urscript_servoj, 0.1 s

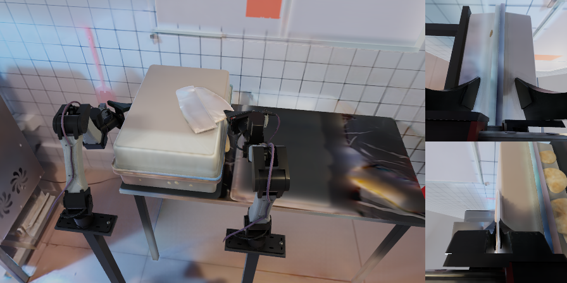R joints 8 83 38 43 -18 86, 410 -164 233, 89 45 -4, -1 -7 -100, 5. L joints 10 125 51 72 39 -90, 496 255 107, 87 -49 -2, 3 1 100, 86. Camera -557 -222 1081, 69 8 -72, 13 -99 1
servoj([0.1426, 1.4454, 0.6579, 0.7444, -0.3206, 1.4942]) # right
rq_move(241) # right
servoj([0.1660, 2.1785, 0.8915, 1.2552, 0.6783, -1.5736]) # left
rq_move(2) # left

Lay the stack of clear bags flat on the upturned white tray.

servoj([0.1425, 1.4441, 0.6572, 0.7180, -0.3152, 1.4800]) # right
rq_move(255) # right
servoj([0.1654, 2.1785, 0.8915, 1.2552, 0.6757, -1.5751]) # left
rq_move(1) # left
